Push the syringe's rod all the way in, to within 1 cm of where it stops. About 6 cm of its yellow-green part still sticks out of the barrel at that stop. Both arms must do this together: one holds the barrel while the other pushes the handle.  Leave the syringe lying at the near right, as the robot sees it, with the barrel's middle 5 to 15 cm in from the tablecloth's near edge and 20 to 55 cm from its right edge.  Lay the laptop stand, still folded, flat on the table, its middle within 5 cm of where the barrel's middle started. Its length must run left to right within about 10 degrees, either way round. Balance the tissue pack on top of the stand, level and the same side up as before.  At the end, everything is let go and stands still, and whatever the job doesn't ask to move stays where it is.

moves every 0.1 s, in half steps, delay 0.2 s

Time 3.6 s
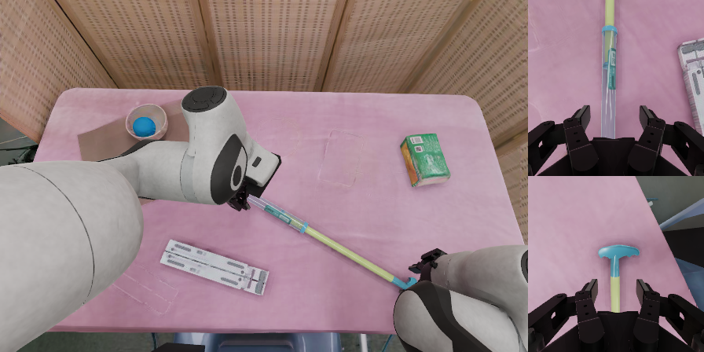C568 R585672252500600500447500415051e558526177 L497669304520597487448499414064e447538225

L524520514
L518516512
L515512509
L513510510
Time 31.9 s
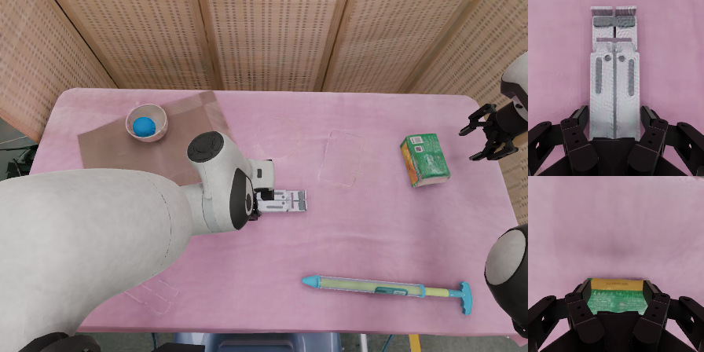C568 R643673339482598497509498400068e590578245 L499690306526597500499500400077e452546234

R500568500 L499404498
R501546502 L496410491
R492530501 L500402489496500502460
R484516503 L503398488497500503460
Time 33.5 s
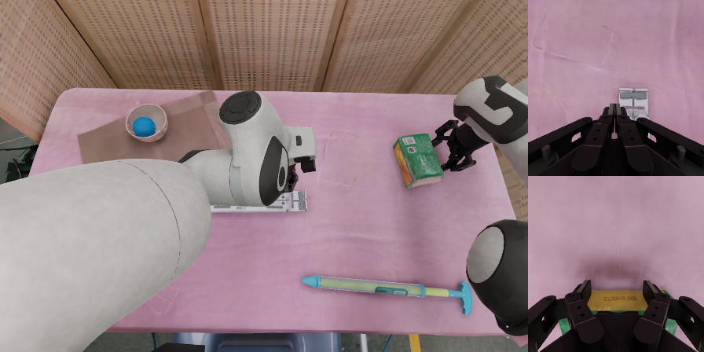C568 R629689339481598497510499401068e585577247 L524668316535594503502502400002e456544231

R449484479 L567490523497496493499
R446484478 L571492525497496493499
R444484477 L574492528496496491499
R437484478 L585492532496496491499
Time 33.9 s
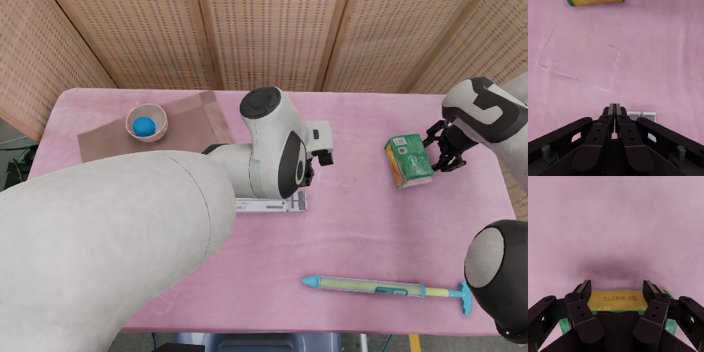C568 R623689339481598497510499401068e582574247 L535668320539592503504502400002e459549235

R449484479 L566492525497496493499
R446484478 L571492525497496493499
R444486477 L576490527497496493499
R441486476 L582488531496496491499
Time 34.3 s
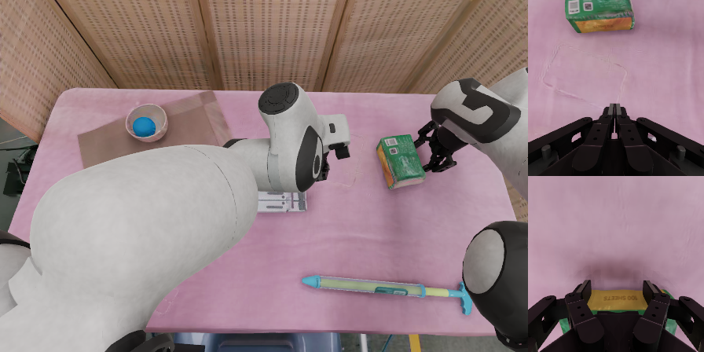C568 R616688339481598497510499401068e579571246 L545669324542590504505502400002e463554238

R448486477 L569488526497498493499
R453486477 L562490525497498493499
R459486477 L554488522496498495499
R462486478 L548486520496500495499
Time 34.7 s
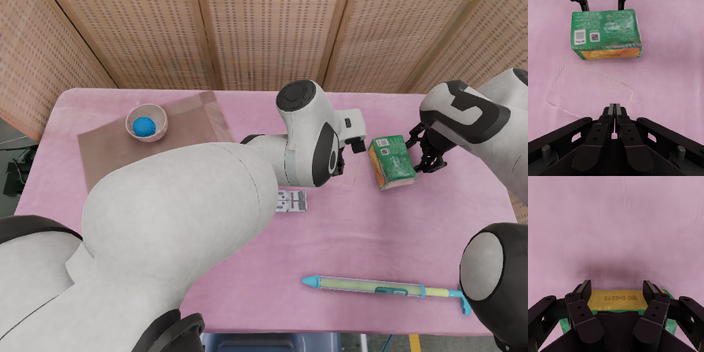C568 R610688338481598497510499401068e577569246 L555669327546589505507502400002e467559241

R466486478 L544484515
R469486479 L536484512497500497499
R471486480 L531484510
R474486481 L527484507
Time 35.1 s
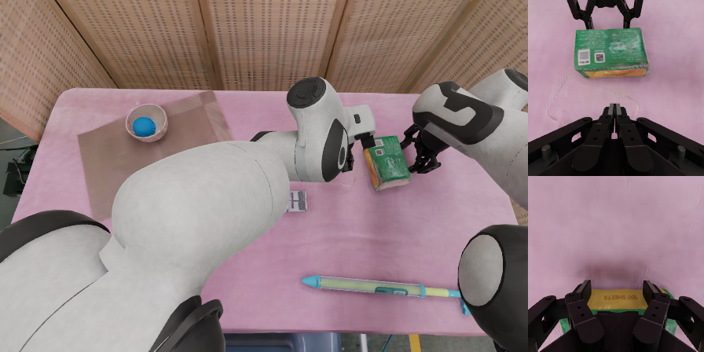C568 R606688338481598497510499401068e575567245 L561670330548587505508501400002e469564243

R476486480 L525484506497500499499
R476486480 L523482507
R476486480 L522482505
R478486481 L517482503
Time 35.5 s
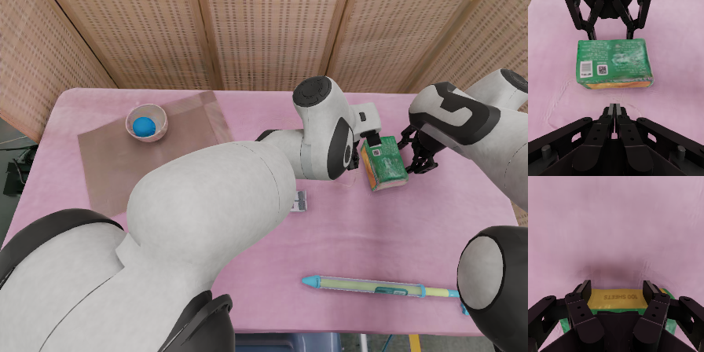C568 R605688337481598497510499401068e574566245 L565670332550587505509501400002e471566244

R481486482 L512482501
R484488483 L506484499
R486488484 L502484499
R487490480 L501482497
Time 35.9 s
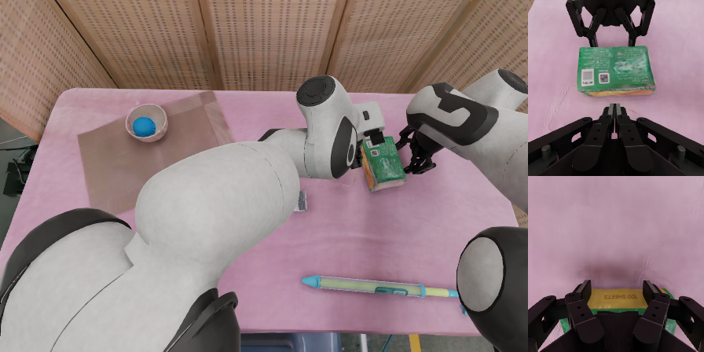C568 R604688338481598498510499400068e574566245 L567670332550586505509501400002e471568245

R490494478 L501482497
R492498477 L501480497
R492502477 L501482497
R492502477 L501482497
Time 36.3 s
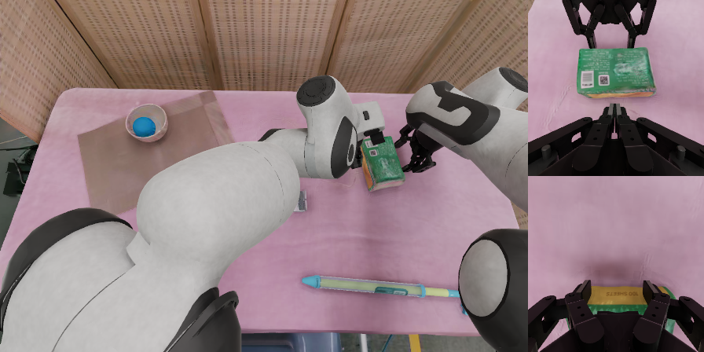C568 R603686338482598498510500400068e573564244 L567670332550586505509501400002e472568245

R493502479 L501482497
R491502480 L501482497
R491502480 L501482497
R491502480 L499484498
R491502480 L497488497
R491500480 L495492498
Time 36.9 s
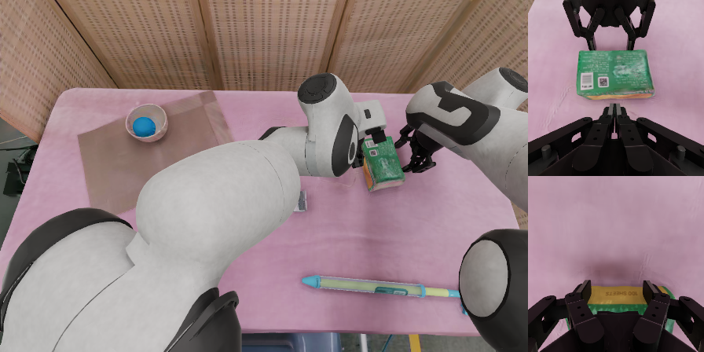C568 R603687337482598499509500400068e573564244 L568669332551586504509500400002e472568245

R494500483 L492496497
R498498490 L492496497
R501498493 L492496497
R503500497 L492496497
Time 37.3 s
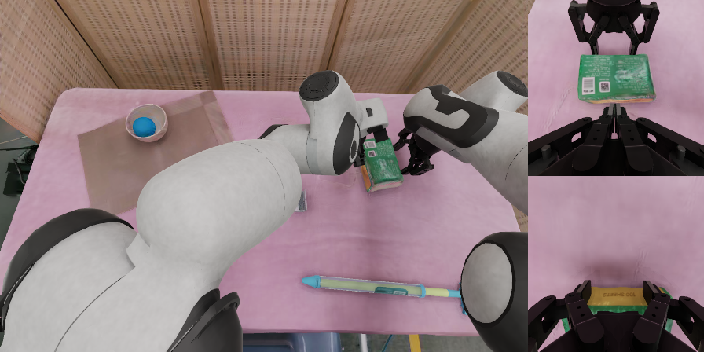C568 R602687336482598498509500400068e573563243 L568668332551586504509500400002e472568244

R503500497 L492496497
L492496497
L494494496
L496494495
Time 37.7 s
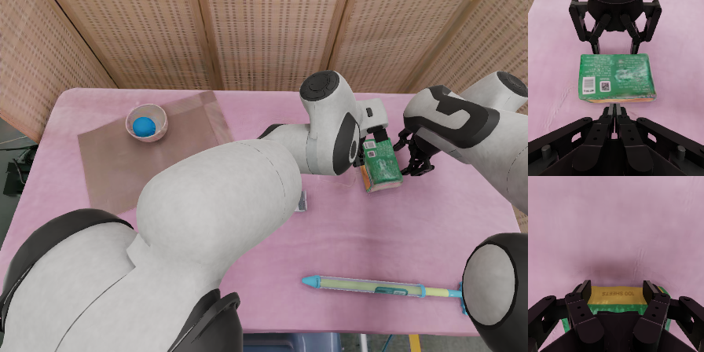C568 R602687335482598498509500400068e572562243 L567669332550587504508500400002e472568244

L496496495
L496498495
L496502495
L496502495
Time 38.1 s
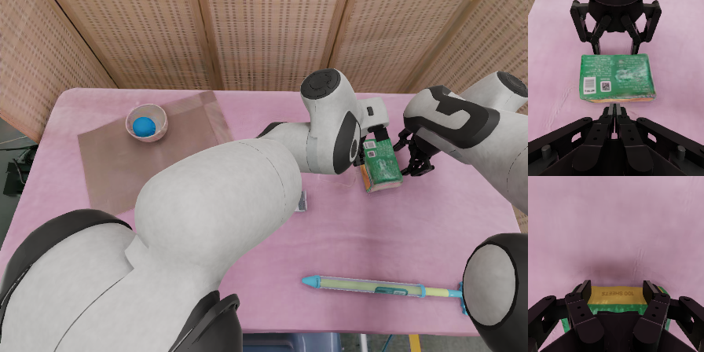C568 R602687335482598498509500400068e572562243 L567667333549587504508500400002e472568244

L497502497
L497502497
L497502497
L497502497
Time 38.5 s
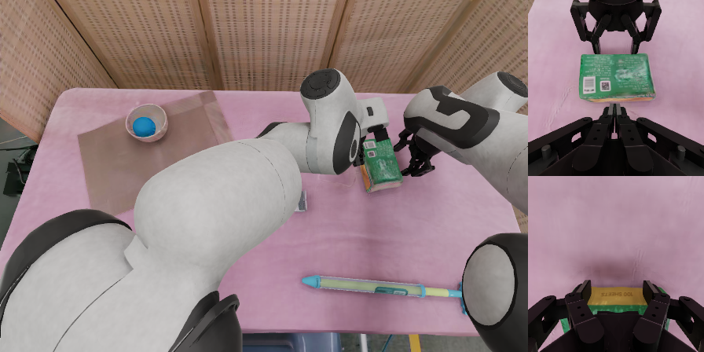C568 R602687335482598498509500400068e572562243 L567668332549587504508500400002e472568244

L499524494499498498499
L503548492499496498499
L506568493
L511582500501494497499
L515590504503496497499
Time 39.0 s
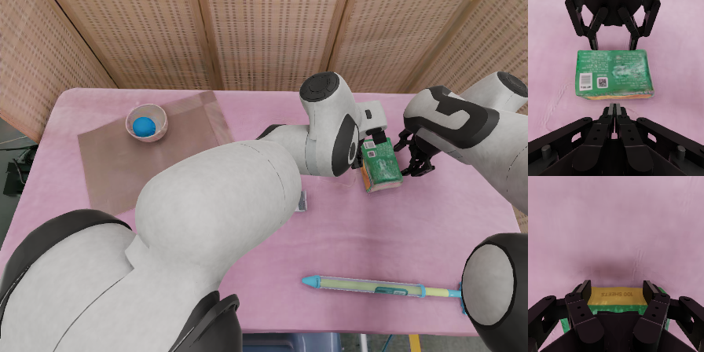C568 R602687335482598498509500400068e572562243 L566671331548588503508499400002e472569245

L517586508504496494499
L518568512504496494499
R488498499 L530540517505498491499
R477496497500496500500 L538518522505500491499
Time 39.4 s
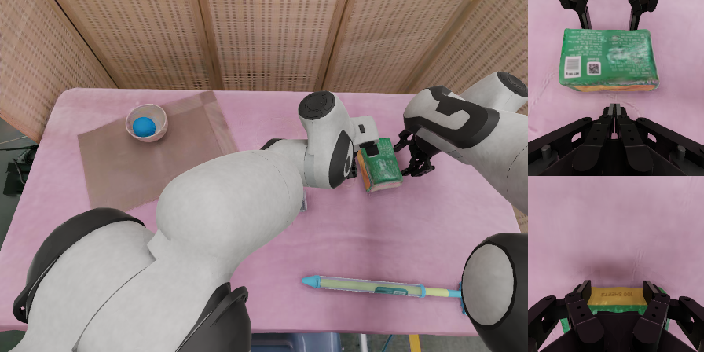C568 R602687335482598498509500400068e572562243 L565683329546589503510498401002e474572246

R476494495 L541504523505500491499
R481494497 L543502522505500491499
R489496496 L542506521503500492499
R497498497 L539510520502498495499
